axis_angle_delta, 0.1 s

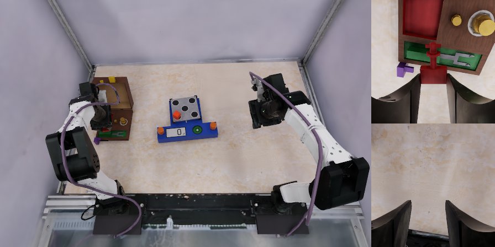R 275 -244 170, 40 9 -91, 22 -98 0, 44. L 316 399 85, 32 11 -94, 16 -98 -6, 33. Camera -169 10 967, 49 4 -87, 0 -100 -4

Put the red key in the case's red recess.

right position: 0.0 0.0 0.0; rotation: -0.19 0.97 0.17 0.1; gripper: 4.4
left position: 4.4 2.1 -0.6; rotation: -0.14 -0.60 -0.79 10.6; gripper: 0.0
